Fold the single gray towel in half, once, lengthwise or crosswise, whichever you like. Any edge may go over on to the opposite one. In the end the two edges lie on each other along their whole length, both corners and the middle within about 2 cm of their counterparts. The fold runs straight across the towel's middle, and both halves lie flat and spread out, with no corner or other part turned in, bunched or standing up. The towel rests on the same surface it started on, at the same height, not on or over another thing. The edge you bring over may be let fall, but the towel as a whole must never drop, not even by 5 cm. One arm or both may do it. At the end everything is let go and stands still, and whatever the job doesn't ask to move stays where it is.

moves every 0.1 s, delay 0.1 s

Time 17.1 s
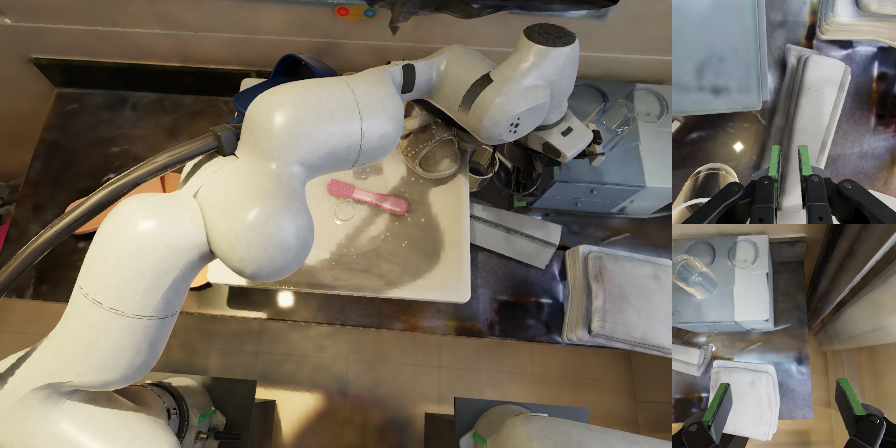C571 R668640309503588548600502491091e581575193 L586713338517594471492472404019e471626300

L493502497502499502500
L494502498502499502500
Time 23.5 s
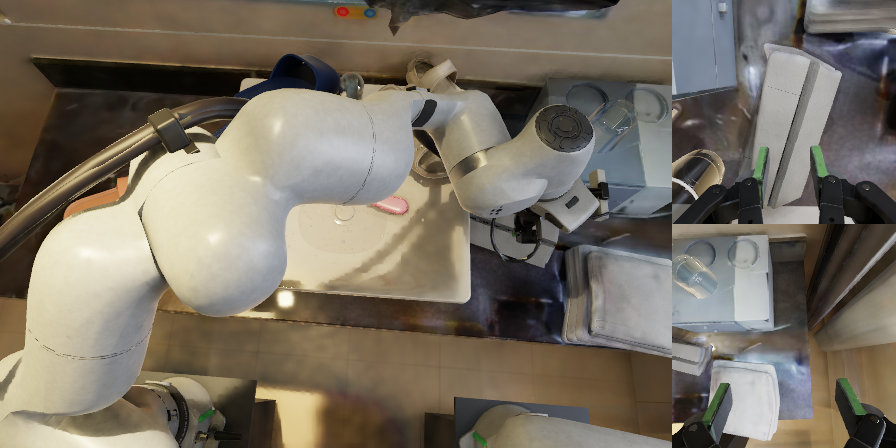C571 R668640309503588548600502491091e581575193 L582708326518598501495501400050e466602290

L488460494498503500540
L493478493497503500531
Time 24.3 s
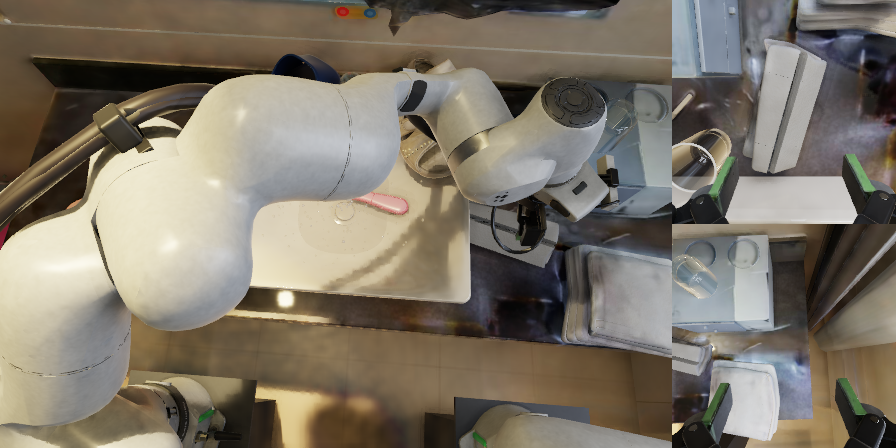C571 R668640309503588548600502491091e581575193 L579699325517598499493500400090e461596288

L501496500
L502499500
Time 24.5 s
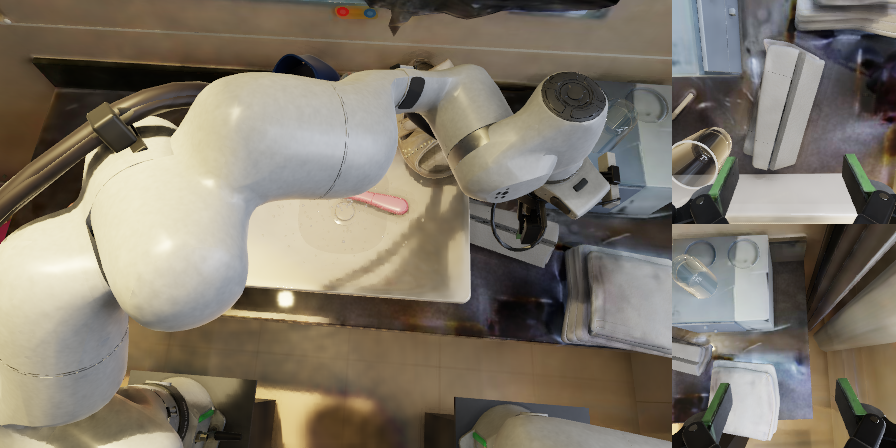C571 R668640309503588548600502491091e581575193 L579698325517598498493500400090e461595288

L502501501
L502502501
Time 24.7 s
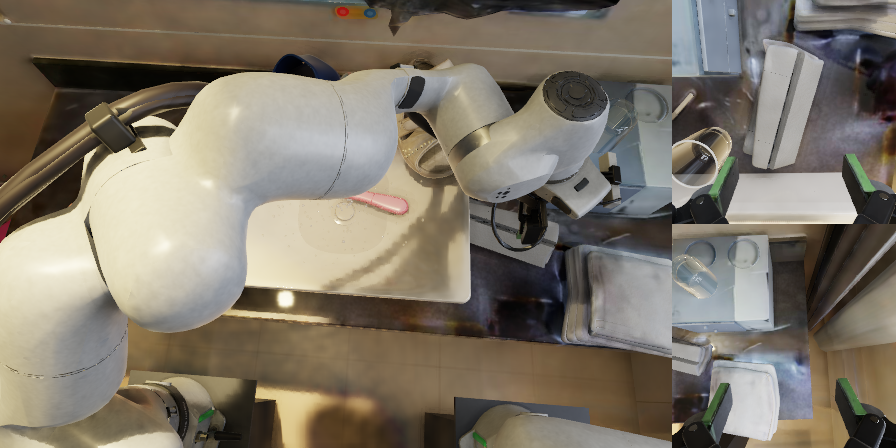C571 R668640309503588548600502491091e581575193 L579697324517598498493500400090e461595288

L502502501
L502502501
L502502501
L502502501
L502502501
L502502501
L502502501
L502502501
L502501501
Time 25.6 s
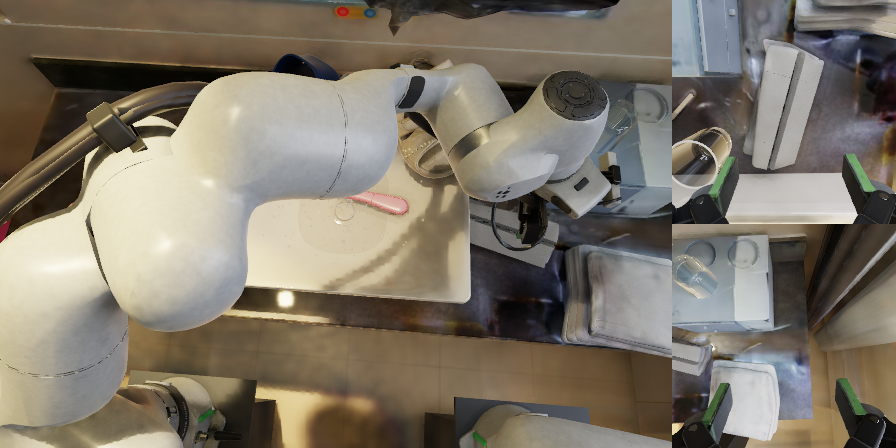C571 R668640309503588548600502491091e581575193 L579698325517598498493499400090e461596288

hold
hold
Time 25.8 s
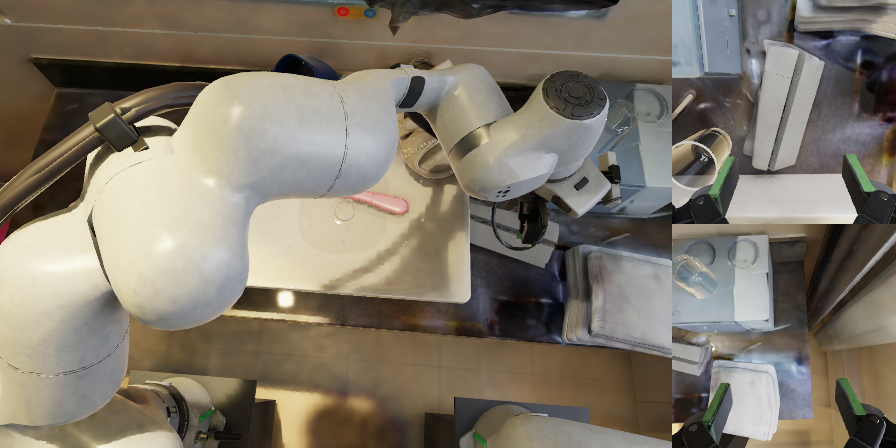C571 R668640309503588548600502491091e581575193 L579698325517598498493499400090e461596288

hold
hold
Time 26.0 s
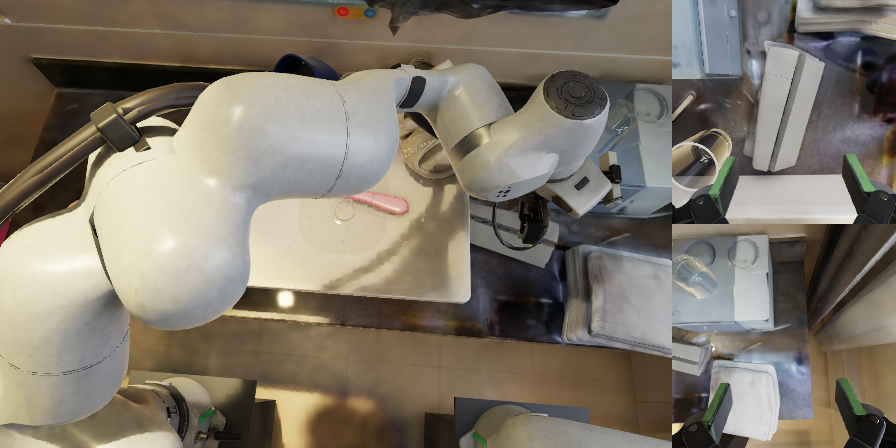C571 R668640309503588548600502491091e581575193 L580698325517598498493499400090e461596288

hold
hold
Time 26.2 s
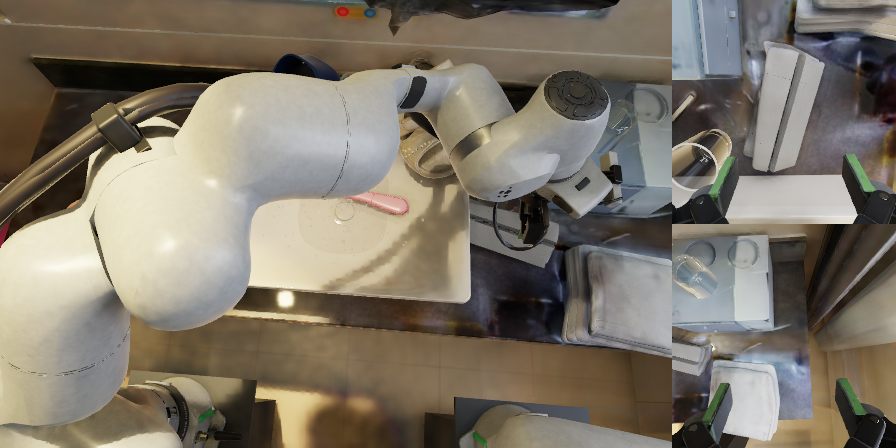C571 R668640309503588548600502491091e581575193 L580698325517598498493499400090e462596288

hold
hold
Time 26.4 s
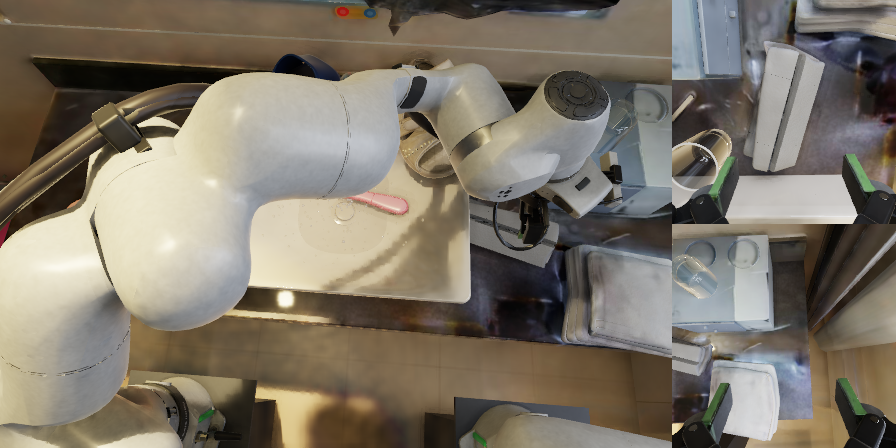C571 R668640309503588548600502491091e581575193 L580698325517598498493499400090e462596288

done
